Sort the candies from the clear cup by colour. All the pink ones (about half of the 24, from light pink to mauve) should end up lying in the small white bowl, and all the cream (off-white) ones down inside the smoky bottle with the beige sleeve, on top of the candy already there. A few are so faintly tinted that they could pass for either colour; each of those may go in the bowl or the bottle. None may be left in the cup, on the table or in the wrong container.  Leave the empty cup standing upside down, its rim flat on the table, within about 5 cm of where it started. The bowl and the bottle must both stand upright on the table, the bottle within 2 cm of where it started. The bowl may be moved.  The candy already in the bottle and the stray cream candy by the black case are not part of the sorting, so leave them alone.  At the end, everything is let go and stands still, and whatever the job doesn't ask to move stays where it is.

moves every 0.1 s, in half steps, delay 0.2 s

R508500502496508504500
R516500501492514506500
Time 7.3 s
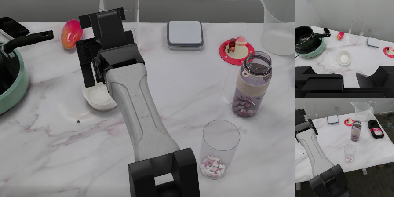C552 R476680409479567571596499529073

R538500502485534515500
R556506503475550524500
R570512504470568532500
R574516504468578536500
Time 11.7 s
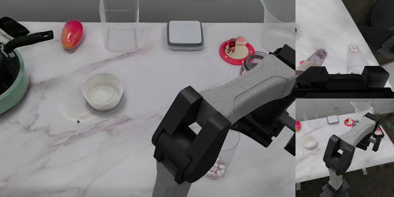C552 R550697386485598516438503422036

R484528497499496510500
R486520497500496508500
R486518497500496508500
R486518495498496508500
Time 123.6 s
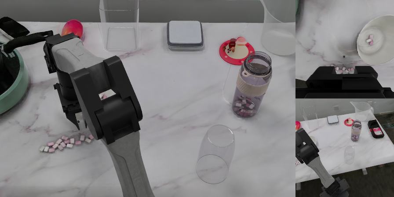C552 R455726402498600502594501533017

R495538484492504496500
R497526490496504498500
R498518494
R500510494
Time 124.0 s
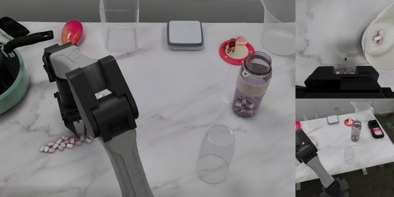C552 R454733401500600499595501531018

R502506494
R502504494
R502504494
R504504494
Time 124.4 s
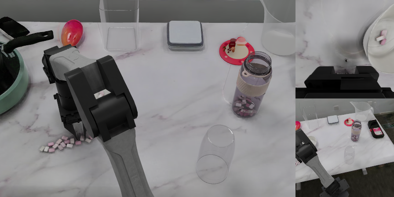C552 R453734400500600499595501530018

R502504496
hold
hold
R500500500498500500482
R500500500498500500482
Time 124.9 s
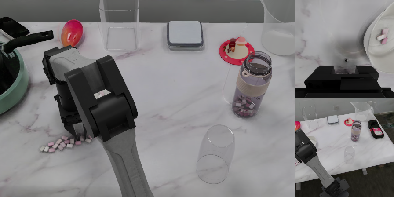C552 R454735400500600499595500530018

R500500500500500500493
R500500500500500500493
R500500500500500500493
hold
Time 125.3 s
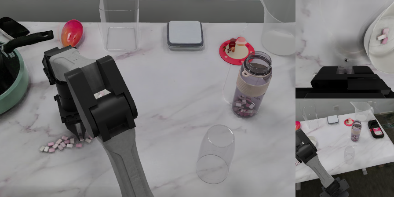C552 R454735400500600498595501530007

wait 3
R496472506508500504493
R493442514517500509493
R492394527519502511493
R492346539519502511493
R508312564527508514493
R525302583535514518493
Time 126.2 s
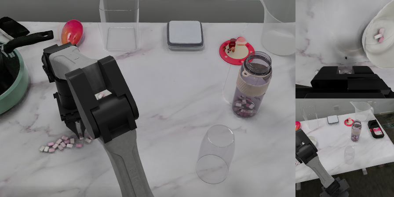C552 R454729399500600498595500530007

R567314586537522518493
R598330590541526516493
R627354587541528514493
R641368580543528509493
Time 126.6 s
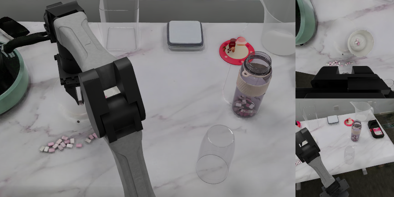C552 R458703410495599509598503521007

R656384569542528505493
R664392560542528501493
R671398548542528497493
R675402542542528493493
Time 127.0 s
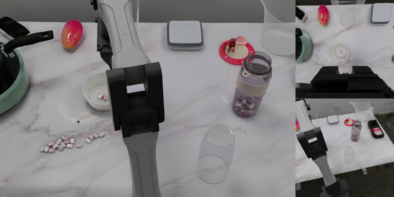C552 R481688424494596527600506502007

R678406523541528489493
R679408511539528488493
R682412491537530484493
R685416479535530482493
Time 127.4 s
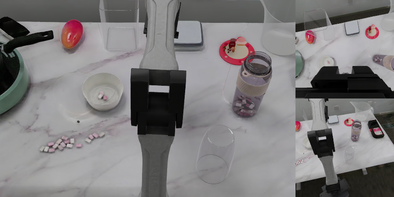C552 R510680432503591542598505482007

R682424463531530478493
R679436447523530479493
R673460438517530479493
R672478434515532481493
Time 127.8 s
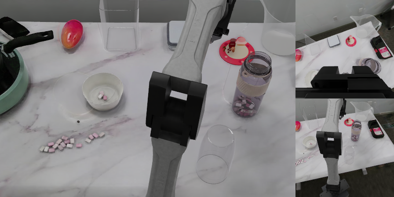C552 R541672432519582554593503463007

R620510455505524490493
R569534482500516498493
R522534503498506502493
R505534510
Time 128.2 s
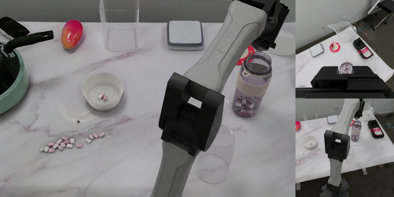C552 R567674425535577554584500446007

R502526504496502504493
R500514502
R500506500498500502517
R500502500500500500517
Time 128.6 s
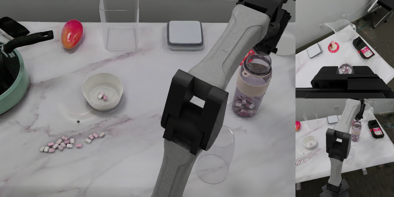C552 R569679427534578553584501445007

R500500500500500500515
hold
hold
hold
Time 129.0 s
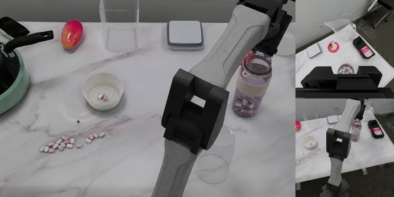C552 R569680427534578553584501445024

hold
R493462490508500496500
R487426481515500491500
R444420497505478488500
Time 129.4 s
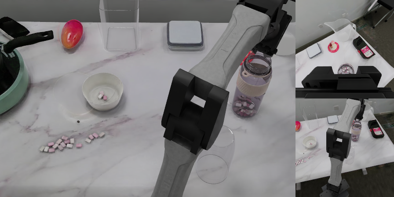C552 R569680427534578553584501445023

R399418512495458484500
R358436531487432479500
R346456539484418475500
R347486523478412473500
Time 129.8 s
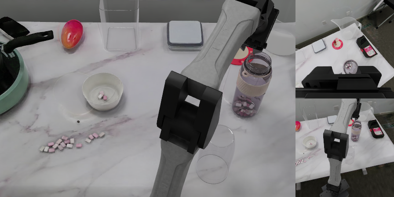C552 R557675428528580553590498456023

R351496517478408471500
R352506507478404469500
R350514497478402469500
R353526481476400469500
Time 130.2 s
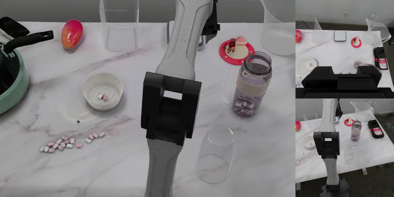C552 R528675432510585551599486503023

R356534469476400469500
R363536456480400471500
R367534448484398473500
R374536437486398475500
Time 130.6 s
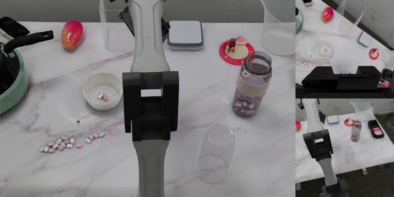C552 R498683429496592538581480556023

R378534431491398477500
R389542425493400478500
R397550418493402480500
R415564417491412483500
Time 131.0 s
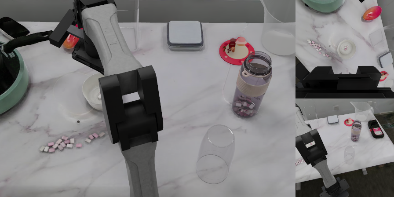C552 R474696417491597521537484591023

R427574418489422485500
R450572441489450489500
R468566460489472491500
R483552485494490494500
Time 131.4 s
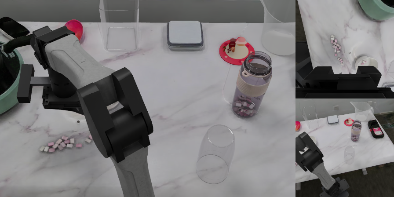C552 R459711401495600506492493599023

R493552488494498494500
R497540490496500496500
R495528490496502496500
R496518492
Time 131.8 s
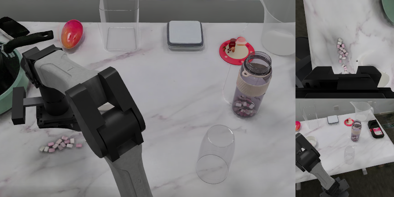C552 R455721397498600502485498599023

R496516494
R498508498
hold
hold
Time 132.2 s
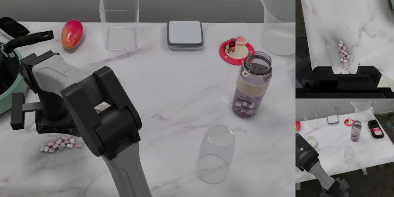C552 R454724396499600500485499599023

hold
R501510490500510500500
R503520478498520498500
R502532474496518496500
R499540480496514496500
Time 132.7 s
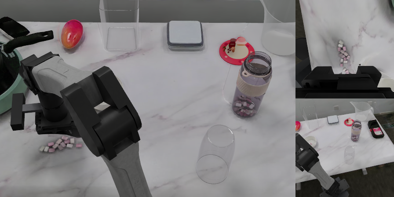C552 R454726395499600500487500599023

R497538486498510496500
R499534488498508496500
R500522494
R500516500
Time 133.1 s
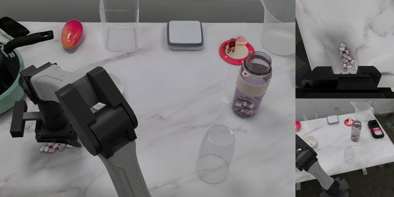C552 R453732392501600498494502600023

R500508500
hold
hold
hold
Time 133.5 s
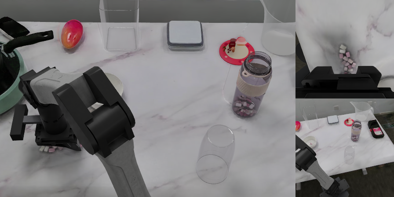C552 R453735392501600498496502600023

R502500502500500500477
R502500502500500500477
R502500500500500500491
R502500502500500500493
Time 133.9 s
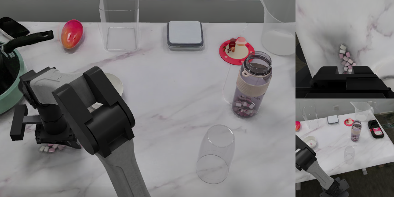C552 R453735392501600498496502600008

R502500502500500500493
R502500502500500500493
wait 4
R496472508506500506493
R491444515515500513493
R492398531519514517493
R495358546523528521493
R501366584534556532493
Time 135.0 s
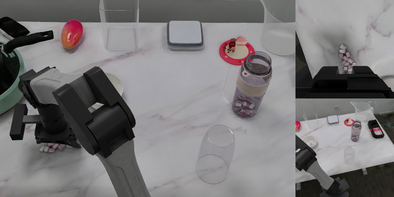C552 R453733392500600499496501600007

R511390618543582542493
R532424624541596546493
R539446620537602548493
R547452615535602552493
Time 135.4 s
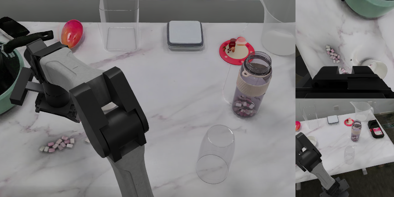C552 R454718405488598516525487596007

R557458607533602554493
R566484592525600555493
R565510584519596557493
R534542540503570542493
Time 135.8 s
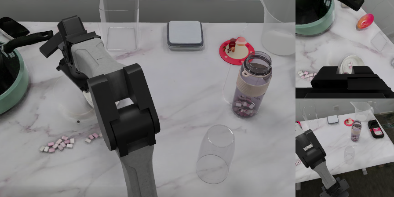C552 R461715428479586546573482566007

R504570504488546529493
R487574483483524515493
R485560479485514509493
R485526485492508506493
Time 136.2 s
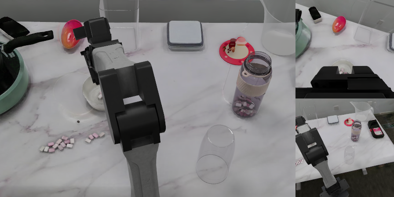C552 R468721437482580557594496535007

R486506495498504504493
R488500499500502502518
R492502498500500502518
R494502498500500502516
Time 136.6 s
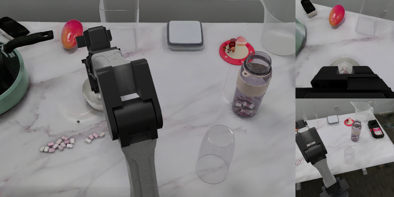C552 R467727435482582554595500531008

R494502496
R496504496
R496502496
R496502496
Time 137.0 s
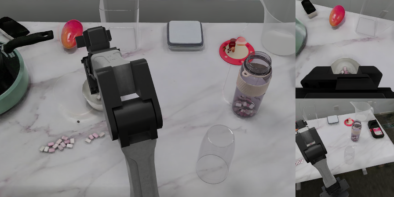C552 R466727435482582554595501531025

R496502496
R496500498
R496500498
R496500498
R496500498
R496500498
R496500498
R496500498
R494464502508500504500
R492428508516500505500
R504400496515480491500
R513372481511462475500
R521378477510436459500
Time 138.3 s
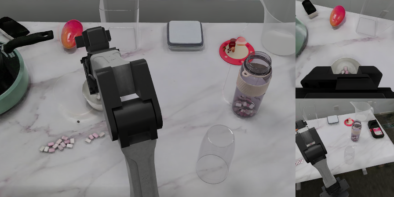C552 R466726434482582554595501531025

R521388487515418453500
R527410480515404447500
R529426476511396445500
R527430480509392447500
